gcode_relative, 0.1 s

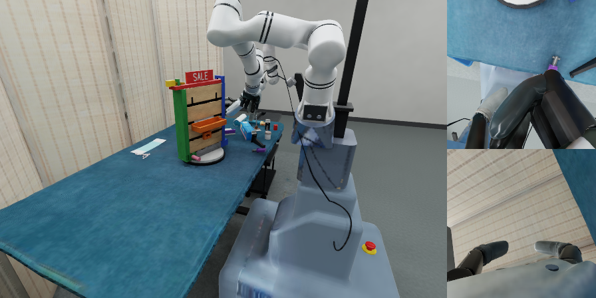R 496 -292 196, 91 -41 10, 26 34 -90, 34, tips -3 93 125, -15 122 151, -15 87 76, -34 79 72, -51 80 66. L 257 -64 197, -11 10 -99, 15 -98 -11, 39, tips 3 89 127, 20 126 150, 21 87 84, 37 78 73, 54 80 67. Camera 1 906 486, 34 -85 -40, -93 -37 -1

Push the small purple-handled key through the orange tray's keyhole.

T1 G91 G1 X0.8 Y0.0 Z-2.0 A0.4 B-0.1 C0.0 S40.6
T2 G91 G1 X-2.8 Y-1.4 Z-4.0 A-0.2 B0.4 C-0.4 S46.0
